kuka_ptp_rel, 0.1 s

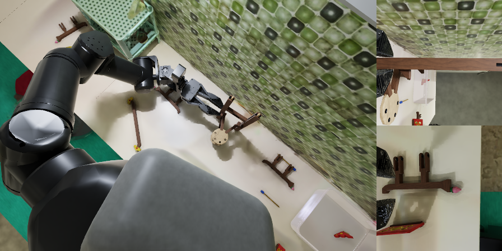R joints 127 -50 -71 -125 104 -17 -4, 86 -541 79, 26 2 -96, -2 100 1, 29. L joints 132 132 73 -70 66 -56 -41, 368 58 118, 13 -99 0, -99 -13 0, 16. Camera 160 37 851, 11 10 -99, 67 -74 0

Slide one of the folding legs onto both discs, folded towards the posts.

R: PTP_REL {A1 -0.05, A2 -0.43, A3 0.37, A4 0.18, A5 0.43, A6 0.06, A7 0.23}
R: GRIP(28.2)
L: GRIP(0.0)
